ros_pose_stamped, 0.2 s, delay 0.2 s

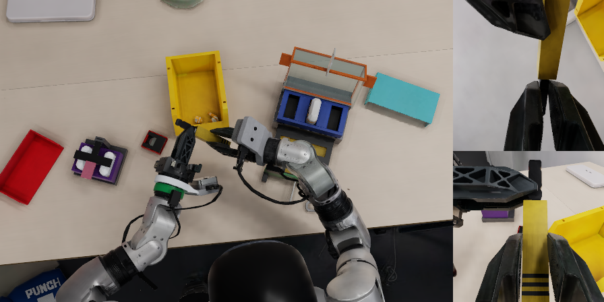R 333 16 149, 45 86 -23, 88 -47 0, 20. L 346 57 168, 89 -46 -1, 25 49 -83, 7. Camera 92 33 930, 26 -5 -96, -18 -98 0
right_pose: {position: {x: 0.3330, y: 0.0157, z: 0.1492}, orientation: {x: -0.670, y: -0.406, z: -0.533, w: 0.320}}
right_gripper: {position: 0.0198}
left_pose: {position: {x: 0.3464, y: 0.0574, z: 0.1677}, orientation: {x: -0.180, y: 0.687, z: -0.470, w: 0.524}}
left_gripper: {position: 0.0069}

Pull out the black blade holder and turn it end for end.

right_pose: {position: {x: 0.3329, y: 0.0157, z: 0.1490}, orientation: {x: -0.669, y: -0.406, z: -0.533, w: 0.320}}
right_gripper: {position: 0.0000}
left_pose: {position: {x: 0.3446, y: 0.0550, z: 0.1651}, orientation: {x: -0.181, y: 0.690, z: -0.470, w: 0.520}}
left_gripper: {position: 0.0000}
